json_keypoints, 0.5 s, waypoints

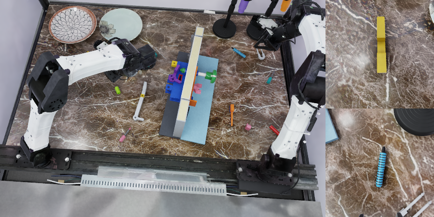R 495 -389 116, 25 43 -87, 87 -50 0, 27. L 350 192 104, 45 53 -72, 76 -65 0, 31. Camera -156 -26 926, 39 1 -92, 6 -100 2
{"right": {"points": [464.7, -440.9, 220.0, 474.6, -377.5, 116.0, 515.0, -400.6, 116.1]}, "left": {"points": [296.5, 128.4, 190.2, 369.6, 175.9, 103.9, 330.7, 208.8, 104.1]}}

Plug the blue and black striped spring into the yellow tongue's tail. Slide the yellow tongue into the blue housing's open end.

{"right": {"points": [465.2, -438.5, 217.6, 476.0, -375.3, 113.7, 515.5, -398.3, 113.8]}, "left": {"points": [297.4, 129.0, 191.2, 371.9, 178.1, 107.2, 334.0, 210.5, 107.3]}}
